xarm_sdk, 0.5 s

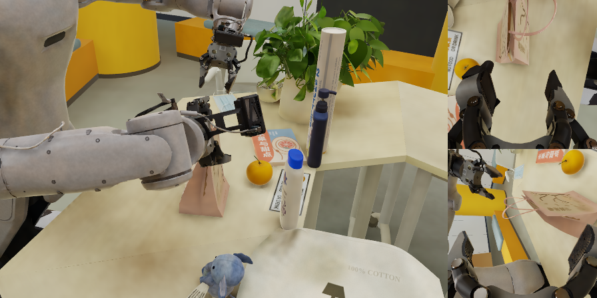R 494 -51 295, 0 94 -34, 34 -32 -89, 121. L 409 200 279, 2 -70 -72, -96 -22 19, 59. Camera 719 -693 656, -26 82 -51, 95 30 0
right.set_servo_cartesian([494.3, -50.8, 295.5, -110.8, -18.7, 7.0])
right.set_gripper_position(850)
left.set_servo_cartesian([409.4, 200.3, 278.7, 165.5, -42.2, -67.3])
left.set_gripper_position(417)

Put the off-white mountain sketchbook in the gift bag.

right.set_servo_cartesian([494.2, -50.6, 295.5, -110.9, -18.7, 7.1])
left.set_servo_cartesian([402.0, 215.9, 282.2, 165.4, -42.4, -67.3])
left.set_gripper_position(420)
